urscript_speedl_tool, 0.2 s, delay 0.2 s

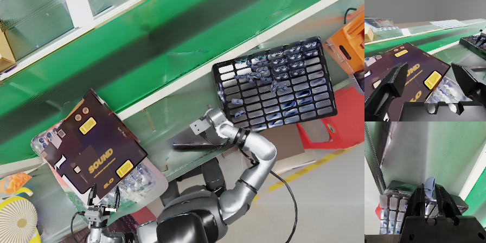R 85 928 28, -4 100 5, -56 -7 82, 19. L -307 829 -238, 8 24 97, 100 -4 -7, 80. Camera 1032, -3 100 1, 100 3 0

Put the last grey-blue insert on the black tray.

speedl(in_tool([-0.076, -0.090, -0.013, 0.01, 0.00, 0.00]), a=5) # right
rq_move(255) # right
speedl(in_tool([0.000, 0.000, 0.000, 0.00, 0.00, 0.00]), a=5) # left
rq_move(0) # left
